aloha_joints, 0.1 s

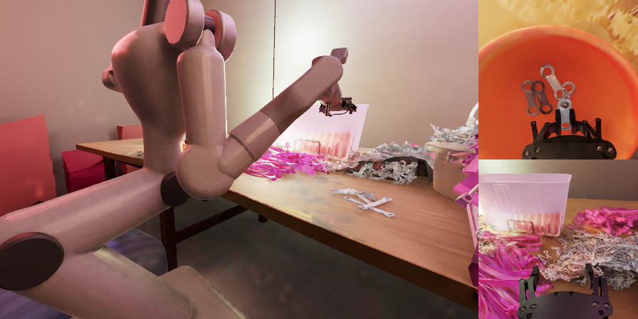R joints -4 10 33 -127 -3 50 52, 461 -310 244, 92 28 -27, 30 -95 2, 70. L joints -67 76 84 -82 -18 34 -64, 378 469 24, 6 -10 -99, -82 -58 1, 13. Camera -311 -681 244, 66 72 -20, 74 -67 0
[-1.167, 1.323, 1.473, -1.424, -0.320, 0.600, -1.114, 0.18, -0.066, 0.166, 0.576, -2.222, -0.049, 0.865, 0.909, 1.00]

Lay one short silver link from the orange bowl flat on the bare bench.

[-1.239, 1.363, 1.444, -1.495, -0.249, 0.632, -1.225, 0.05, -0.066, 0.166, 0.576, -2.222, -0.049, 0.865, 0.909, 1.00]
